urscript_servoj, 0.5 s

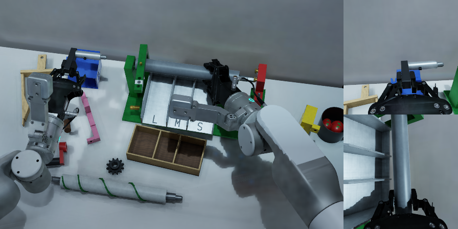R joints 72 15 -86 -49 1 7 14, 724 -2 126, 76 46 -45, 50 3 87, 29. L joints -60 43 93 -65 -81 -31 20, 695 307 125, 100 -3 -1, -3 -100 5, 14. Camera 103 -15 1043, 48 8 -87, 15 -99 0
servoj([1.2603, 0.2543, -1.4935, -0.8471, 0.0220, 0.1168, 0.2399]) # right
rq_move(150) # right
servoj([-1.0545, 0.7589, 1.6156, -1.1414, -1.4208, -0.5425, 0.3541]) # left
rq_move(205) # left

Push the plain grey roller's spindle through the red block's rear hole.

servoj([1.2571, 0.2783, -1.4950, -0.8589, 0.0215, 0.0929, 0.2404]) # right
rq_move(255) # right
rq_move(255) # left
